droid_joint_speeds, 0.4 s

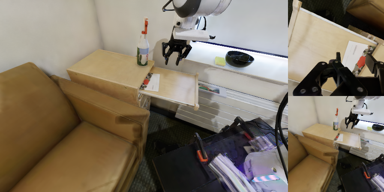R joints 3 9 3 -133 3 144 20, 525 74 194, 2 6 -100, 28 96 7, 54. Camera 64 412 486, 66 -28 -70, -35 -94 4

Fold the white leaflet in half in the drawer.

[0.07, 0.77, -0.11, 0.64, -0.06, 0.07, 0.30, 0.51]
